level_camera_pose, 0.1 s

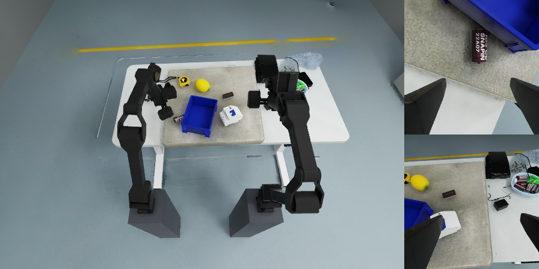R 254 642 548, -1 64 77, 100 1 1, 86. L -176 815 613, 24 97 6, 37 -3 -93, 72. Camera 920, -1 86 50, 100 1 0
R564660387499564577600501501086 L456704403524597506537497407072

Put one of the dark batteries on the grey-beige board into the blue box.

L458707403524597506537497407059
